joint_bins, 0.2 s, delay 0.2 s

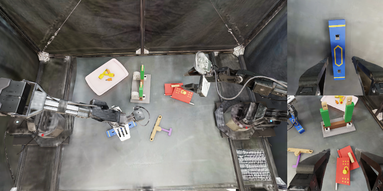R joints -33 -36 52 26 25 -32, 147 -178 202, 25 73 -64, 94 -33 0, 49. L joints -4 10 26 0 52 -26, -27 120 38, -1 -2 -100, -93 -36 2, 50. Camera -171 24 869, 35 -2 -94, -4 -100 1

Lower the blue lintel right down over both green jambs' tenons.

128 128 128 128 128 128 206 128 130 129 128 125 128 206
